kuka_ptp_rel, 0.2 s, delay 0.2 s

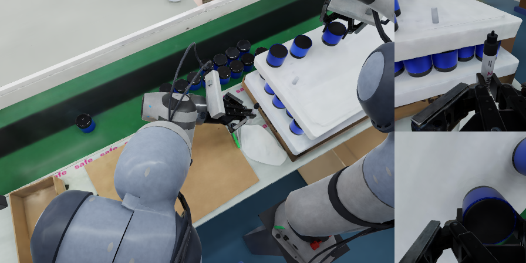R joints -21 5 -21 -114 1 119 15, 431 -680 267, -1 -1 -100, 83 56 -1, 60. L joints -64 32 20 -110 -101 113 -45, 344 -321 178, -35 -87 -35, -93 37 1, 13. Camera 74 23 970, 35 -19 -92, -48 -88 0

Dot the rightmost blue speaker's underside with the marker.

R: PTP_REL {A1 0.00, A2 0.38, A3 0.01, A4 -0.84, A5 0.33, A6 1.37, A7 -0.22}
R: GRIP(19.4)
L: PTP_REL {A1 -0.03, A2 0.07, A3 -0.01, A4 0.07, A5 0.00, A6 0.05, A7 -0.01}
L: GRIP(0.3)
